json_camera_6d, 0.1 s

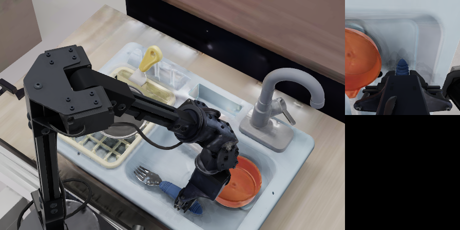R 26 134 854, -26 66 71, -57 49 -66, 24. Camera 794, 0 -60 -80
{"arm": {"position": [0.026, 0.134, 0.854], "rotation": [0.780, 0.574, -0.247, -0.569, 0.490, -0.660], "gripper": 0.024}}

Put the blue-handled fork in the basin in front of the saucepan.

{"arm": {"position": [0.025, 0.136, 0.858], "rotation": [0.782, 0.576, -0.237, -0.562, 0.489, -0.667], "gripper": 0.000}}
